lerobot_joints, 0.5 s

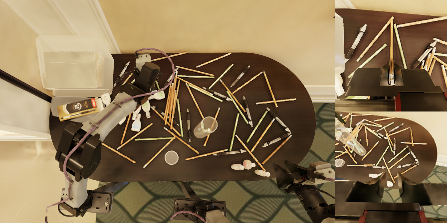R joints -76 95 74 -73 -64 -93, 202 -472 169, 87 24 -44, 27 -96 -1, 37. L joints -26 131 98 -17 -23 -27, 525 34 30, 70 10 -71, 15 -99 2, 7. Camera 195 -85 822, 24 2 -97, 8 -100 0
{"right_j1.pos": -75.9, "right_j2.pos": 94.7, "right_j3.pos": 74.5, "right_j4.pos": -73.1, "right_j5.pos": -63.9, "right_j6.pos": -93.1, "right_grip.pos": 42, "left_j1.pos": -25.9, "left_j2.pos": 131.0, "left_j3.pos": 98.0, "left_j4.pos": -17.2, "left_j5.pos": -23.4, "left_j6.pos": -26.6, "left_grip.pos": 8}

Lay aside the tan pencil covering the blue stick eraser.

{"right_j1.pos": -75.9, "right_j2.pos": 94.7, "right_j3.pos": 74.5, "right_j4.pos": -73.1, "right_j5.pos": -63.9, "right_j6.pos": -93.1, "right_grip.pos": 43, "left_j1.pos": -24.5, "left_j2.pos": 135.0, "left_j3.pos": 102.8, "left_j4.pos": -16.3, "left_j5.pos": -23.4, "left_j6.pos": -26.6, "left_grip.pos": 0}
